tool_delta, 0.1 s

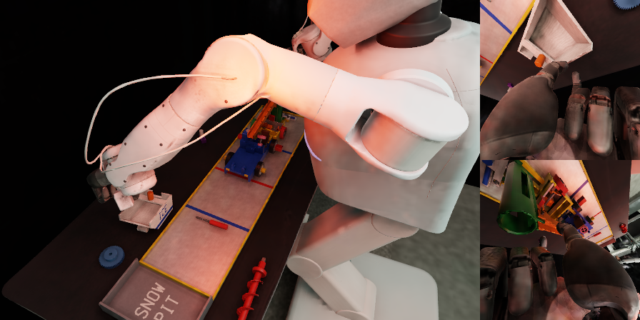R 115 604 981, -10 98 -15, 88 2 -48, 33, tips -54 -72 198, -51 -113 198, -28 -77 96, -8 -81 90, 9 -89 81. L -310 672 570, 0 100 -1, -96 0 28, 17, tips -50 80 193, -49 105 193, -29 79 95, -10 81 92, 9 87 82. Camera 765, 0 68 73, 100 0 0

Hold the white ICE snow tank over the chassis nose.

R500500500500500500502t500499500i500501500 L500500505500500500502t500501500i500500500r500500500l500500500
